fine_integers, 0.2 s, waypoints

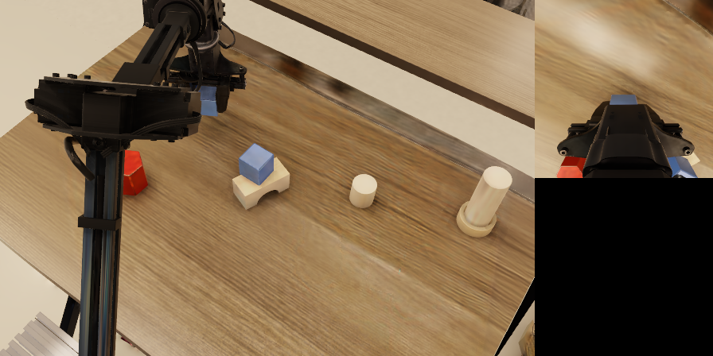R 394 218 50, -1 -1 -100, 48 -88 0, 29. Camera 16 -145 599, 48 34 -81, 58 -81 0
39351,21750,4982,30420,7743,-212,2948

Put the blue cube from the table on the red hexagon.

35613,22566,7417,30179,8864,73,0
